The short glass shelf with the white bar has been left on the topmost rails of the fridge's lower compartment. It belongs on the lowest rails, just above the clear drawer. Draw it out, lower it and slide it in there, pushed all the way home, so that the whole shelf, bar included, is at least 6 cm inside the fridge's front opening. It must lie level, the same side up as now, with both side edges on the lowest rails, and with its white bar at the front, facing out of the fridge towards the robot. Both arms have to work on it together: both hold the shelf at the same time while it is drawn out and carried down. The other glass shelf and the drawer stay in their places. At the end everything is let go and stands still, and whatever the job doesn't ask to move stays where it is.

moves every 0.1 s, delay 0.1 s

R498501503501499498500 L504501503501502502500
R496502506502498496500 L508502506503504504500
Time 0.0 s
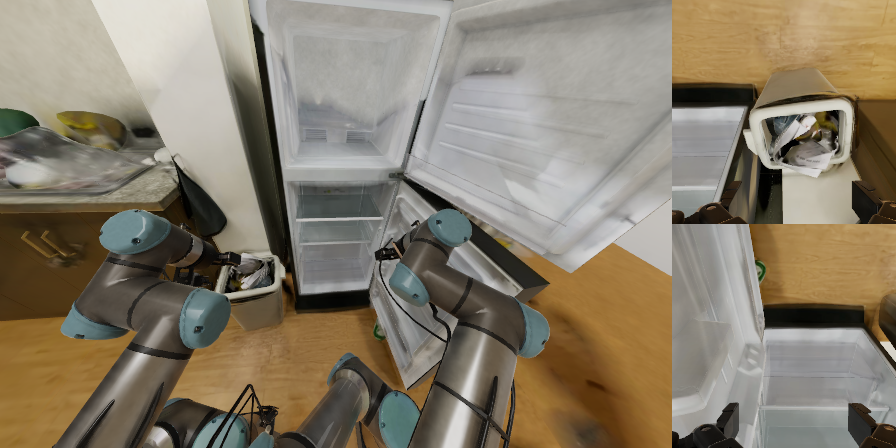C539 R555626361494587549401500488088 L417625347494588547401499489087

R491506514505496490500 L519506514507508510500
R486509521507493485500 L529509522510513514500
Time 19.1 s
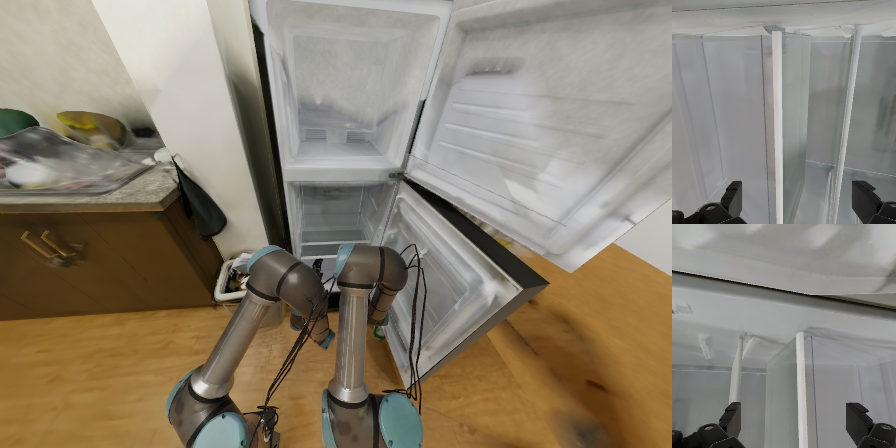C539 R543714426525530592503595468086 L491714421525531592497405532087

R501498498 L500497499
L501498500
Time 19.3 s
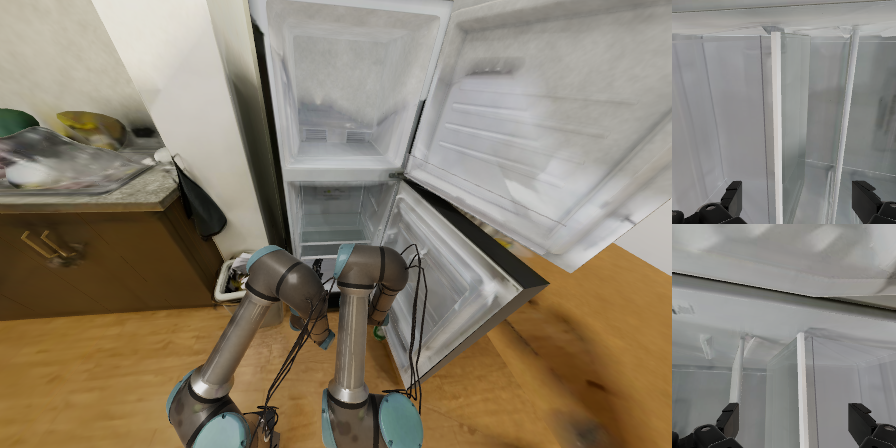C539 R543713425525531592503595468088 L491713420525531592497405533087

L501498500
hold
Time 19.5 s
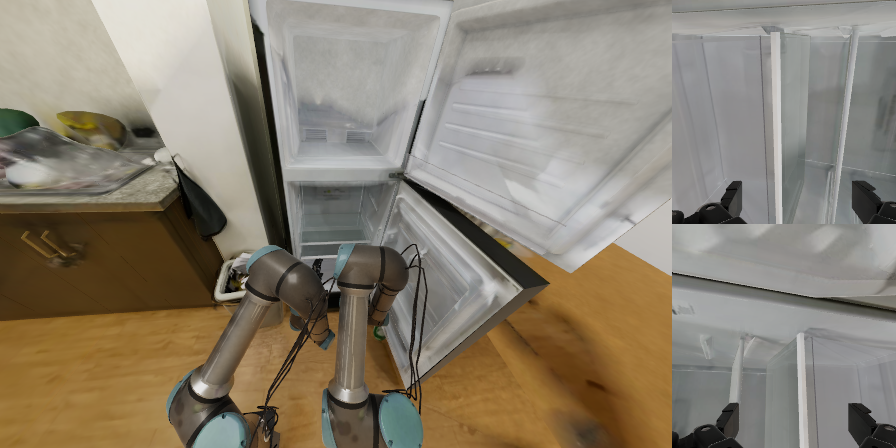C539 R543713425525531592503595467088 L491713420525531592497405533087

hold
hold
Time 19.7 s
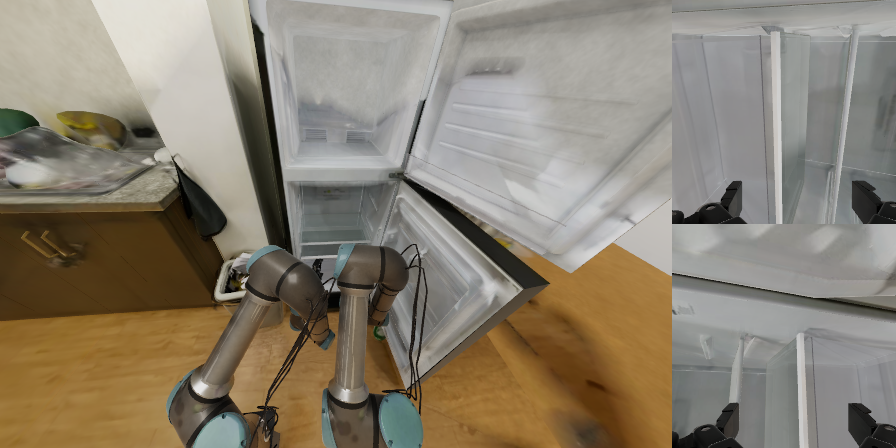C539 R543713425525531592503594467088 L491713420525531592497405533087

hold
hold
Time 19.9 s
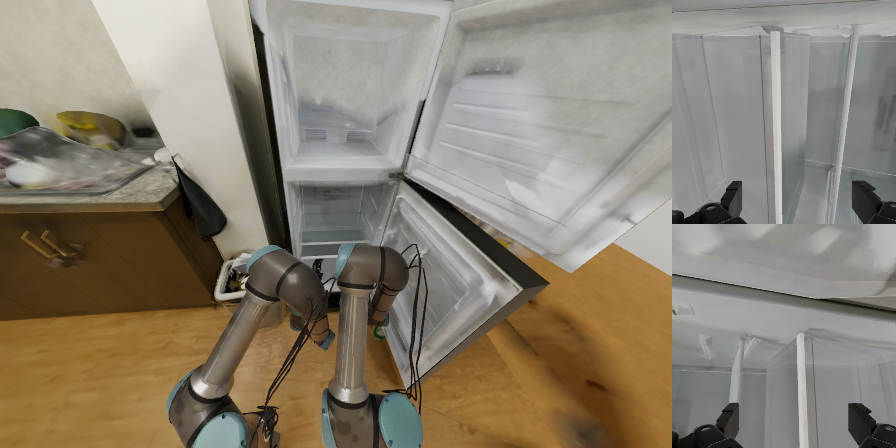C539 R543713425525531592503594467088 L491713420525531592497405533087

hold
hold
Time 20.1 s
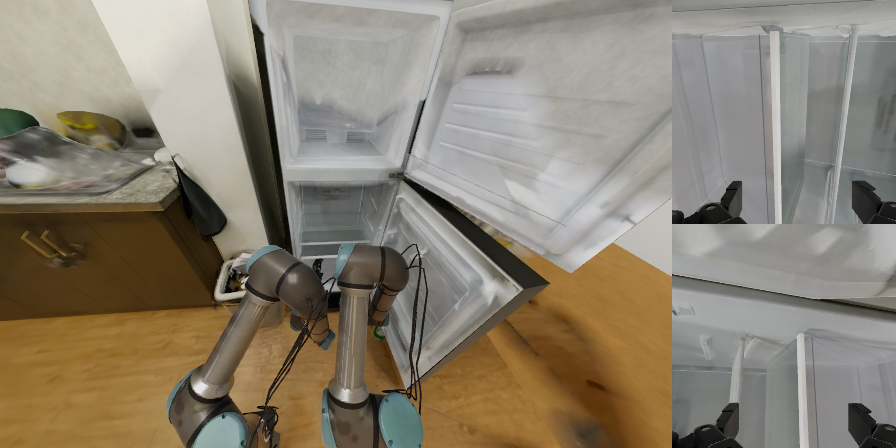C539 R543713425525531592503594467088 L491713420525531592497405532087

hold
hold
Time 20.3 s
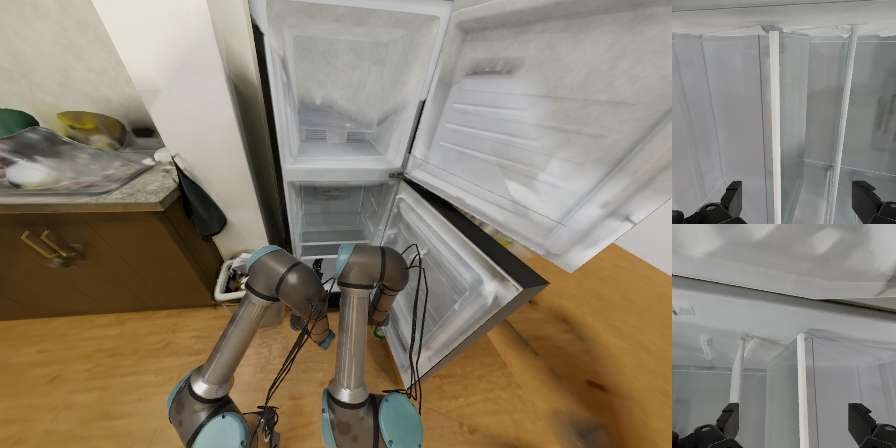C539 R543713425525531592503594467088 L491713420525531592497405532087

hold
hold
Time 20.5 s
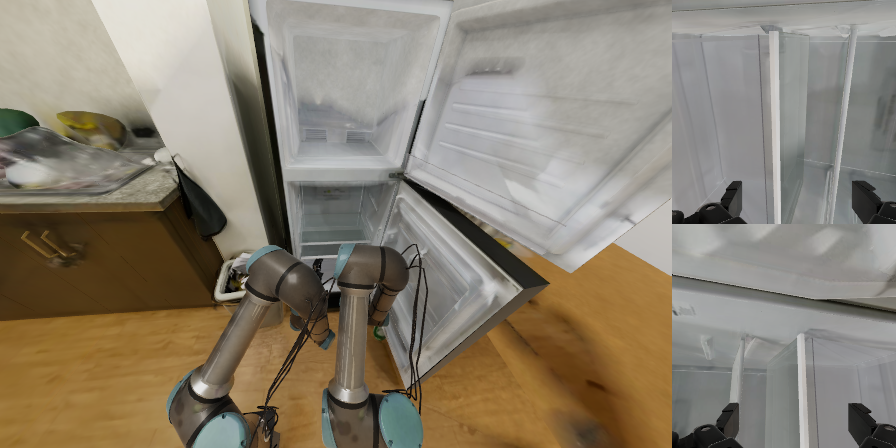C539 R543713425525531592503595467088 L491713420525531592497405532087

done
